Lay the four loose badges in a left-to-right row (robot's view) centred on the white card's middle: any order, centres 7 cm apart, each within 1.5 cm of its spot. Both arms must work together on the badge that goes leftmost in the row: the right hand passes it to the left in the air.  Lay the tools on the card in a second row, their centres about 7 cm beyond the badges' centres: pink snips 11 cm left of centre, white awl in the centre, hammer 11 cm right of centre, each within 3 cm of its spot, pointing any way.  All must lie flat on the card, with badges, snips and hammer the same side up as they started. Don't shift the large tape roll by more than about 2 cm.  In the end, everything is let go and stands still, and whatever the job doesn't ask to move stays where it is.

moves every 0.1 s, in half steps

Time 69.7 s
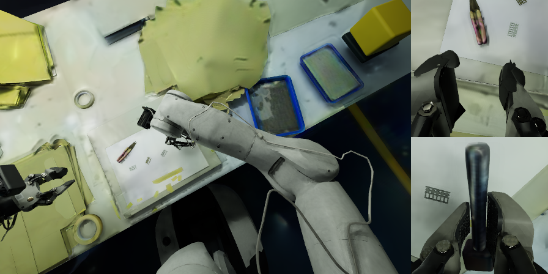C579 R470661286486599504533501594013e550592250 L394633244561559553565501424030e369570137

R444550525501458498490e432476520
R475552513501478498490e463484512
R493542508
R500524503
R500512500
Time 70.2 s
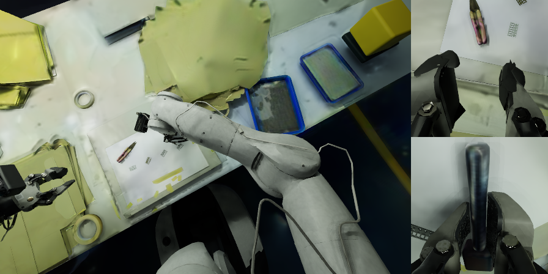C579 R465671288487599503520500598013e541590252 L394633244561559553565501424030e369570137

hold
hold
hold
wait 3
R498500499500500500514
R498500499500500500514
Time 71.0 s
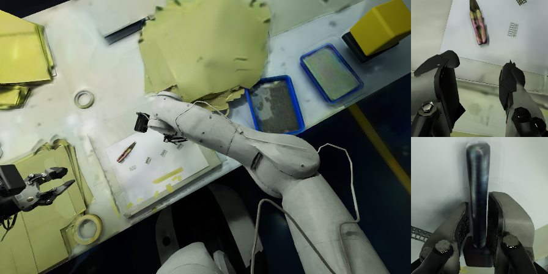C579 R465671288486599503520500598014e541590252 L394633244561559553565501424030e369570137

R500500500500500500512
hold
hold
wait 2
R501488498
R501474498
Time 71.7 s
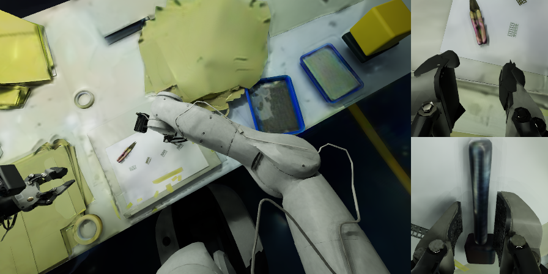C579 R465670288487599503520500598026e544589252 L394633244561559553565501424030e369570137

R521448500500494503500
R543428500500486506500
R589444501499476510500
R620466496499468513500e642460499
R646490495499468510500e648454483
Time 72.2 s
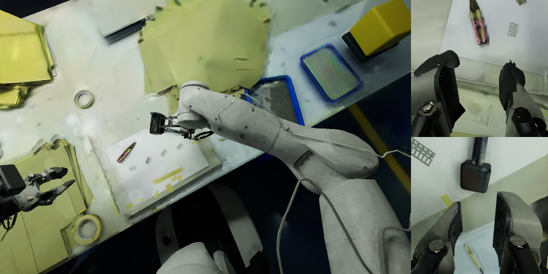C579 R484658287478598498500502600026e565583252 L394633244561559553565501424030e369570137

R645496492499466510500
R644500491498468511500
R645502492499470510500
R629512493499472507500
R614522494499476507500
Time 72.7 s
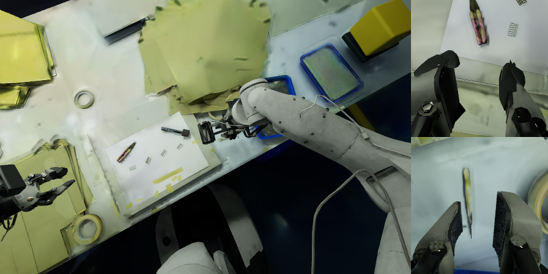C579 R517660285470595490470501595026e591573243 L394633244561559553565501424030e369570137

R576536495499482507500
R552548498497488503500
R520540496497494503500
R507528498
R498514499e495494509
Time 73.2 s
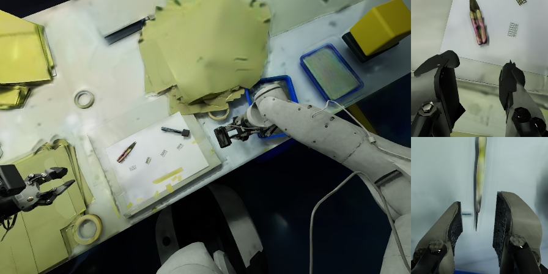C579 R526668284469594487462500593026e594573240 L394633244561559553565501424030e369570137

R498506499e496490510
hold
R500498503
hold
hold
R497508500500504500494
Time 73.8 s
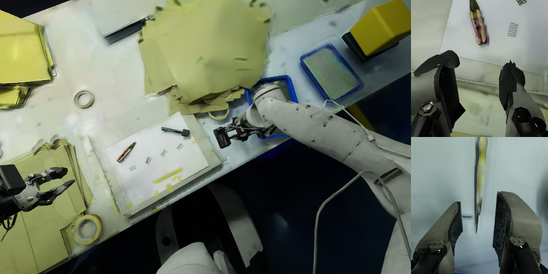C579 R525669284468594487463500593025e594572241 L394633244561559553565501424030e369570137

R493516499500506500494
R490536494498508499500
R487550491498512499500
R494550489498506499500
R499542492e485506511
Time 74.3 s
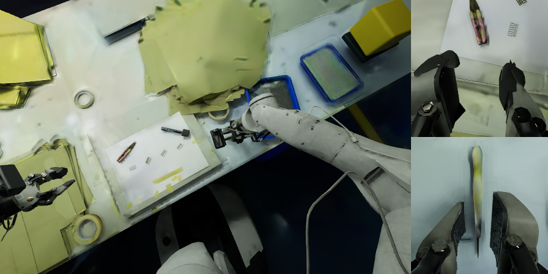C579 R523678283468594489469500595020e591576242 L394633244561559553565501424030e369570137

R500524497e489496512
R500510500
R497502503
hold
hold
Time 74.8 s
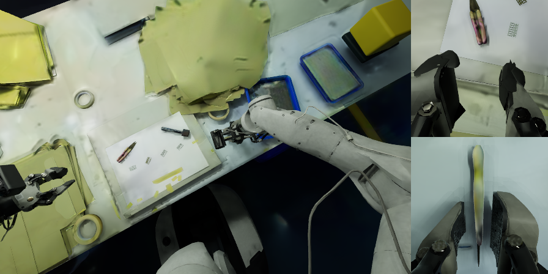C579 R524680283468594489469501595020e590575243 L394633244561559553565501424030e369570137

hold
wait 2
R498500499500500500480
R498500499500500500480
R500500500500500500491
R500500500
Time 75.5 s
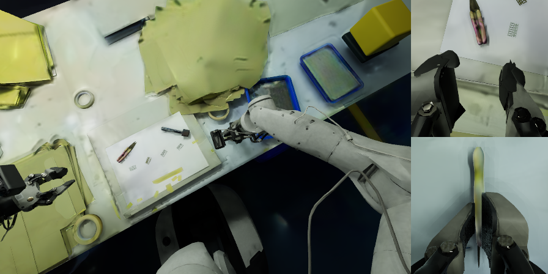C579 R523680283468594489469501595004e590575243 L394633244561559553565501424030e369570137

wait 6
R500488500
R498474499
R496440502500502500496
R489414504502504501496
R449406503503510503496
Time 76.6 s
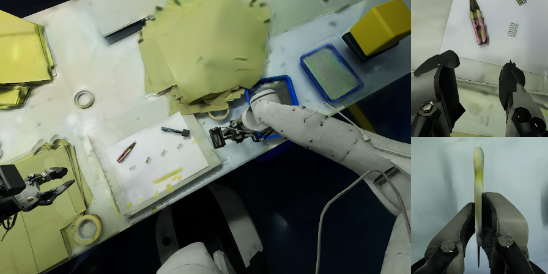C579 R521668282468594489472501596004e592572243 L394633244561559553565501424030e369570137

R416410498503516500496
R379442492502514501496
R363472492502514504496
R356492485500516503496
R357496487502516501496
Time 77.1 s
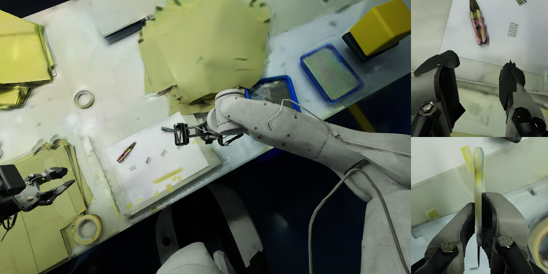C579 R495659281467594495487500599004e583575249 L394633244561559553565501424031e369570137

R357498487500516503496
R360498486499516502496
R362500488500516500496
R359498488500516500496e375540502
R366508489500516500496e376536493
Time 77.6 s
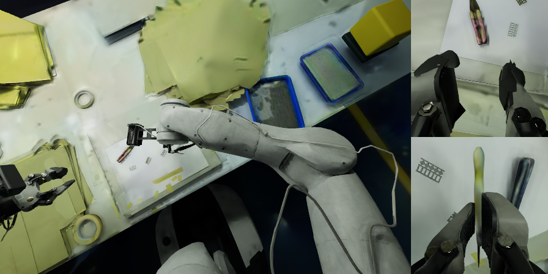C579 R460659278467594501502500600004e555585254 L394633244561559553565501424031e369570137

R372516489499516502496
R409540492499514502496
R437554496502512501496
R476560497500506497496
R491550495
